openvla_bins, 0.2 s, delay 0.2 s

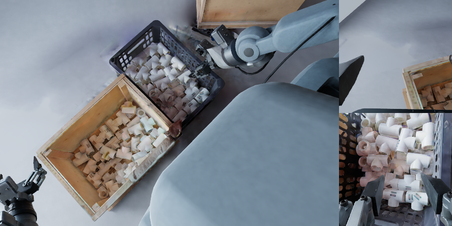R 93 -153 1002, -46 12 88, 61 -68 41, 50. L -435 150 779, -43 -58 69, 87 -48 12, 101. Camera 1188, 0 -21 -98

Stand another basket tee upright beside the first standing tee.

115 134 143 112 127 145 130 128 128 128 128 128 128 255
